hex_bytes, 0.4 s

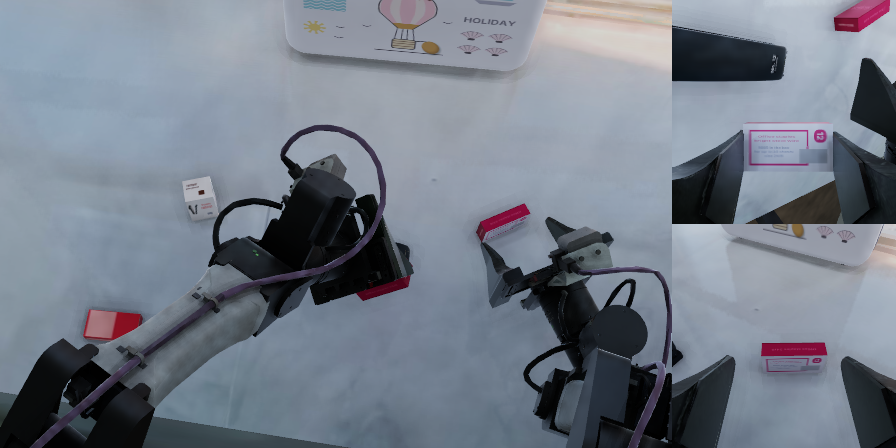R 231 964 416, -38 -2 93, 93 -2 38, 87. L 53 945 362, 53 73 43, 79 -61 5, 66. Camera 1033, 0 91 41, 100 0 0

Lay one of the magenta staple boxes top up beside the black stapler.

80C7EF80881C80E7F20007327DB8BD9BB9D8A89B7C
